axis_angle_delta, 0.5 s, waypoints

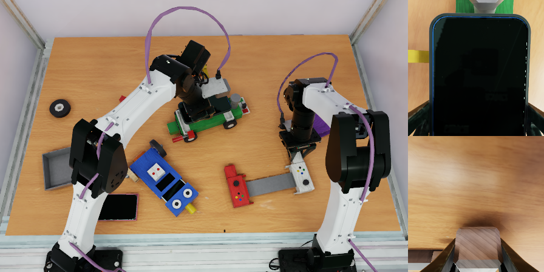R 298 -292 18, -41 -9 -91, 21 -98 0, 32. L 431 -12 99, 14 -35 -92, -94 -34 -2, 75. Camera 0 -3 863, 40 -1 -92, -1 -100 1

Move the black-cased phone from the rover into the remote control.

right position: -0.1 0.0 0.0; rotation: 0.55 -0.28 -0.78 0.7; gripper: 1.7
left position: -2.9 -0.9 1.6; rotation: -0.94 0.23 -0.24 1.1; gripper: 6.1
